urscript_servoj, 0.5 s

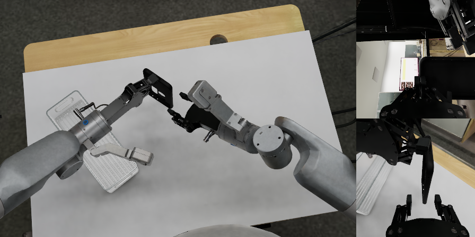R joints 15 43 -42 -116 43 36 -3, 435 -32 158, 61 61 -50, 71 -70 0, 40. L joints -70 48 112 -92 22 -5 36, 484 21 217, 52 -85 2, 2 -1 -100, 2. Camera 132 23 1124, 27 -4 -96, -16 -99 0
servoj([0.2646, 0.7527, -0.7359, -2.0321, 0.7461, 0.6210, -0.0516]) # right
rq_move(106) # right
servoj([-1.2182, 0.8361, 1.9580, -1.6110, 0.3901, -0.0866, 0.6207]) # left
rq_move(248) # left

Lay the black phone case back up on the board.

servoj([0.3142, 0.6961, -0.7733, -1.9381, 0.7124, 0.5949, -0.0163]) # right
rq_move(147) # right
servoj([-1.2168, 0.8355, 1.9602, -1.6090, 0.3901, -0.0884, 0.6229]) # left
rq_move(255) # left
